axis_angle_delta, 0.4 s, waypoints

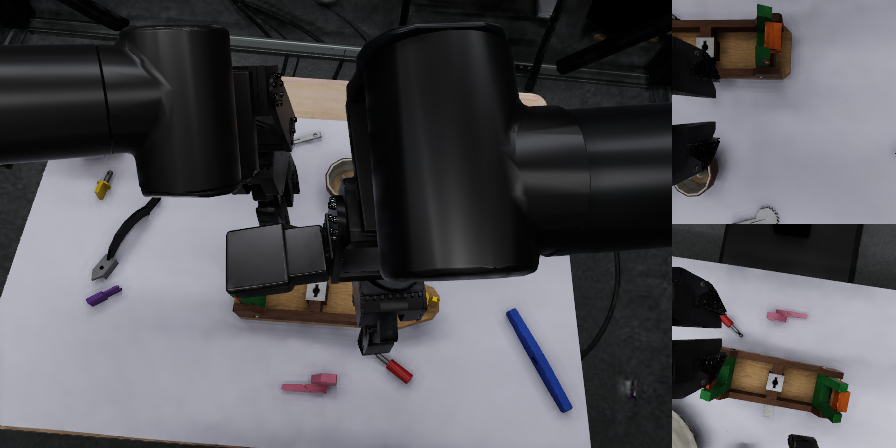R 301 -2 187, -5 6 -100, 98 18 -4, 11. L 451 107 127, 0 -14 -99, 100 -2 0, 25. Camera 155 21 759, 41 3 -91, 7 -100 0

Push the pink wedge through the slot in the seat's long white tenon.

right position: 3.1 -4.9 -0.9; rotation: 0.34 0.24 0.91 12.3; gripper: 0.4
left position: 0.0 0.0 0.0; gripper: 2.5
